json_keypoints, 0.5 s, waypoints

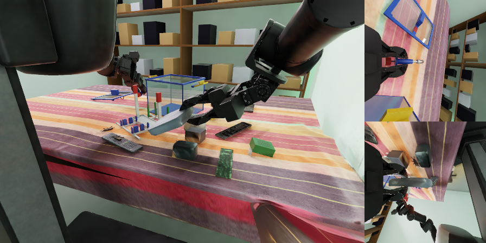R 191 -245 111, 18 87 -45, -1 46 89, 31. L 592 140 61, 73 13 -67, 17 -99 0, 18. Camera -361 -415 321, 88 28 -38, 31 -95 0
{"right": {"points": [168.8, -350.1, 165.6, 191.2, -257.2, 88.8, 190.6, -233.7, 133.9]}, "left": {"points": [503.9, 124.5, 141.8, 594.8, 121.2, 61.3, 588.4, 158.3, 61.3]}}

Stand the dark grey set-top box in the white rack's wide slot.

{"right": {"points": [169.2, -349.6, 214.5, 191.6, -249.0, 152.2, 191.3, -239.9, 170.0]}, "left": {"points": [503.9, 124.4, 141.8, 593.3, 129.9, 61.2, 589.9, 149.6, 61.2]}}
